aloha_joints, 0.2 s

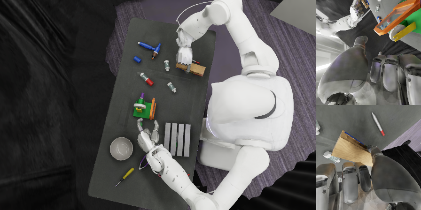R joints 131 -40 -94 94 -109 -56 38, 288 -303 79, -7 8 -99, -20 -98 -7, 47, tips -55 -62 200, -54 -120 199, -28 -72 101, -7 -73 95, 13 -82 86. L joints 74 -60 -3 94 -51 -7 17, 463 93 185, -2 -91 -40, 100 0 -6, 65, tips -55 54 199, -54 131 198, -26 75 101, -7 77 96, 12 80 85. Camera 393 244 1402, 3 -20 -98, -99 -14 0
[1.296, -1.040, -0.047, 1.641, -0.887, -0.131, 0.295, 0.68, -0.055, 0.054, 0.199, -0.054, 0.131, 0.198, -0.026, 0.075, 0.101, -0.007, 0.077, 0.096, 0.012, 0.080, 0.085, 2.281, -0.706, -1.648, 1.643, -1.907, -0.981, 0.662, 0.49, -0.055, -0.062, 0.200, -0.054, -0.120, 0.199, -0.028, -0.072, 0.101, -0.007, -0.073, 0.095, 0.013, -0.082, 0.086]

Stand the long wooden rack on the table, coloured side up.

[1.291, -1.100, -0.010, 1.796, -0.760, -0.177, 0.233, 0.72, -0.055, 0.055, 0.199, -0.054, 0.131, 0.198, -0.026, 0.075, 0.101, -0.007, 0.077, 0.096, 0.012, 0.080, 0.085, 2.378, -0.674, -1.734, 1.744, -1.622, -0.943, 0.691, 0.00, -0.055, -0.062, 0.200, -0.054, -0.120, 0.199, -0.028, -0.072, 0.101, -0.007, -0.073, 0.095, 0.013, -0.082, 0.086]
